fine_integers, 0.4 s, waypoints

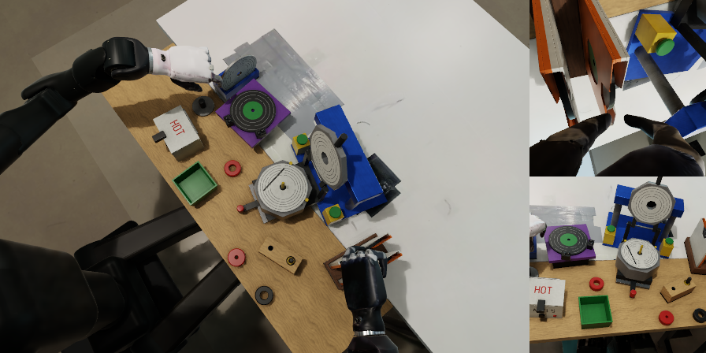R 596 -246 152, 58 32 -75, -6 94 35, 11, tips -19 89 179, -20 122 189, -27 87 128, -44 92 126, -64 97 121. L 511 278 122, 18 -4 -98, 89 -43 18, 41, tips -2 97 164, -4 160 169, 13 111 115, 30 104 112, 46 110 111. Camera 399 -187 917, 13 24 -96, 85 -52 -1
59579,-24582,15176,641,24819,4691,1120,-1927,8940,17931,-1992,12250,18943,-2681,8711,12799,-4427,9194,12559,-6398,9717,12101,51083,27766,12151,25414,16041,1905,4078,-239,9747,16440,-396,16006,16862,1264,11106,11493,2976,10437,11202,4582,10986,11148

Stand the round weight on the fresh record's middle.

59575,-24583,15165,646,24835,4673,1638,-1926,9013,17903,-1992,12240,18941,-2680,8712,12796,-4427,9194,12559,-6397,9717,12101,48913,30925,4151,23720,17962,-3158,4005,-236,9830,16426,-395,15994,16863,1264,11106,11493,2976,10437,11202,4582,10986,11148
